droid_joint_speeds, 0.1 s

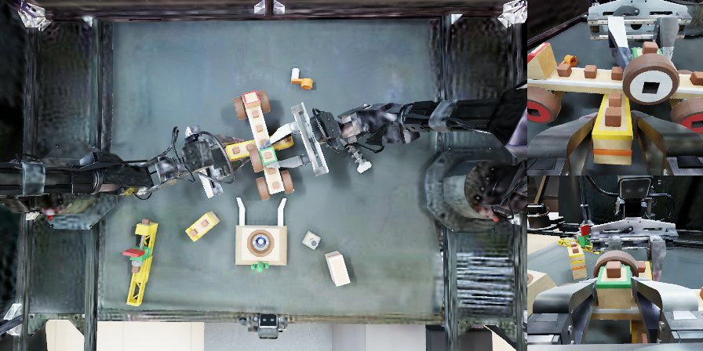R joints -29 23 41 -53 -68 22, 70 -5 102, -34 94 -10, 94 34 -3, 31. L joints 3 9 58 -23 -47 9, 82 62 66, 31 -87 -39, -94 -34 0, 31. Camera -1 1 700, 4 2 -100, 1 -100 -2

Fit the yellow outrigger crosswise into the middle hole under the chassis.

[0.00, 0.00, 0.01, 0.04, -0.01, -0.02, 1.00, -0.01, 0.01, 0.00, -0.03, 0.02, 0.00, 1.00]
